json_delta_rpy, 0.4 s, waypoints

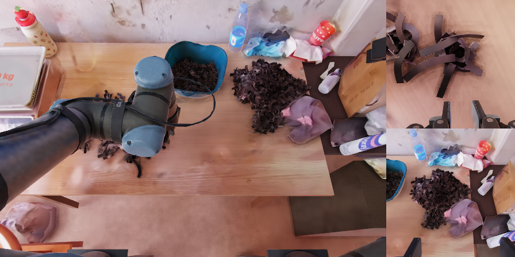R 373 -324 433, 51 1 -86, 1 -100 0, 88. L 398 89 46, 0 0 -100, 91 -43 0, 27. Camera 86 13 753, 43 0 -90, 0 -100 0

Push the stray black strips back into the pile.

{"left": {"position": {"x": 22.2, "y": 46.6, "z": -26.9}, "rotation": {"roll": 0.0, "pitch": 0.0, "yaw": -0.3}, "grip": 0.32}}
